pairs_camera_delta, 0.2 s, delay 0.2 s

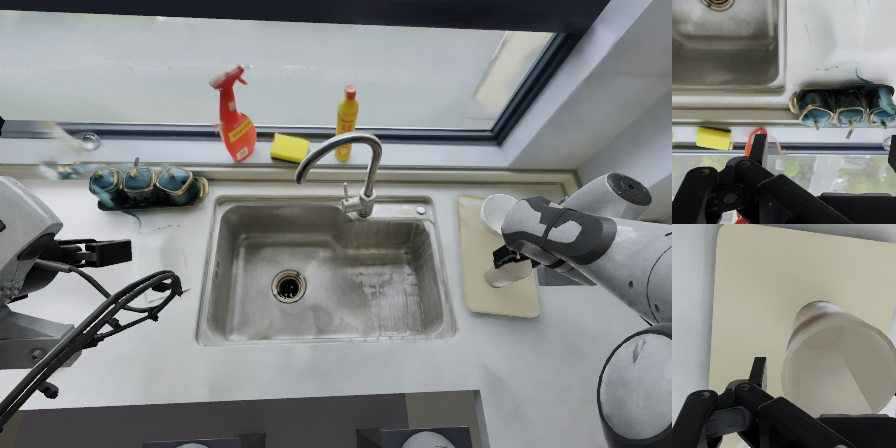R 433 100 831, -6 45 89, -100 0 -7, 89. L -343 33 484, -7 -3 100, -100 0 -7, 89. Camera 867, 7 -45 -89

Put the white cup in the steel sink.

R: position x=-5 y=+3 z=+0 rotation rx=+0.2 ry=-0.3 rz=-0.1
